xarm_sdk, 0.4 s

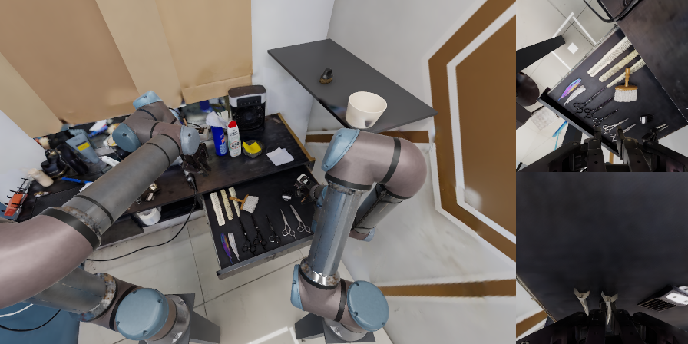R 545 -251 -23, 62 17 -76, -26 97 0, 7. L 445 175 271, -20 -46 -86, 92 -40 0, 22. Camera -88 -5 921, 62 -2 -78, -3 -100 0
right.set_servo_cartesian([544.7, -251.5, -23.2, 179.9, 40.2, -165.0])
right.set_gripper_position(63)
left.set_servo_cartesian([445.3, 174.7, 270.9, -179.8, 30.2, 66.6])
left.set_gripper_position(213)

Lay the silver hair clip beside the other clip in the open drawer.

right.set_servo_cartesian([544.8, -251.5, -29.3, 179.9, 40.2, -165.1])
right.set_gripper_position(0)
left.set_servo_cartesian([445.5, 174.7, 271.1, -179.8, 30.2, 66.6])
left.set_gripper_position(211)
